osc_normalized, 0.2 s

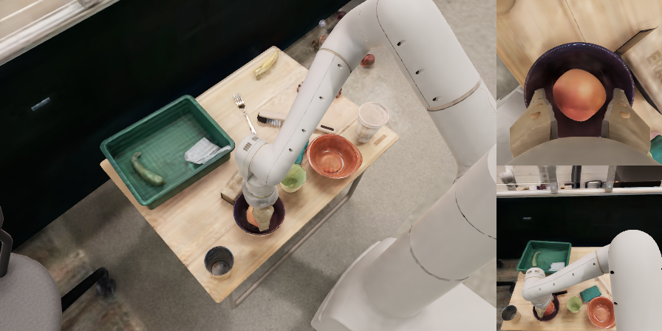R 408 151 61, 0 0 -100, 84 -54 0, 90. Camera 125 509 1088, 34 -38 -86, -74 -68 0

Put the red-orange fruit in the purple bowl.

[0.001, 0.000, 0.017, 0.000, 0.000, 0.000, -0.38]
